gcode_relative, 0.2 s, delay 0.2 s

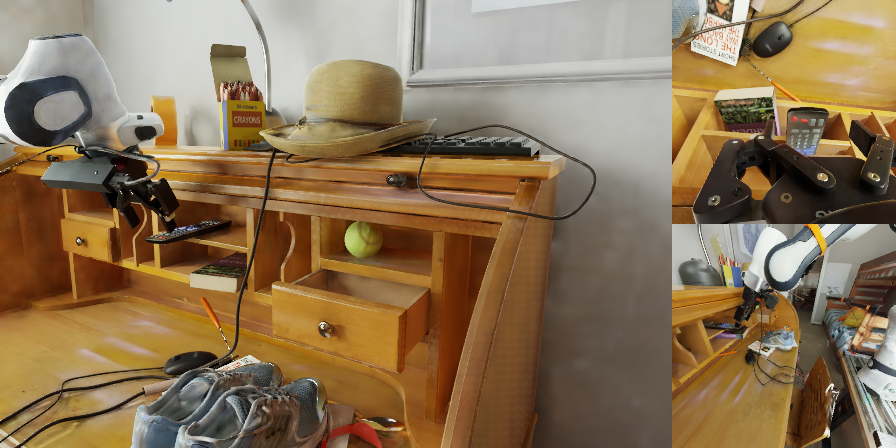R 671 114 276, 43 11 -89, -24 97 0, 86. Camera 223 -653 452, 78 60 -20, 61 -79 1

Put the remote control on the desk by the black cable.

G91 G1 X3.0 Y0.3 Z-5.4 A0.0 B0.0 C0.0 S85.0
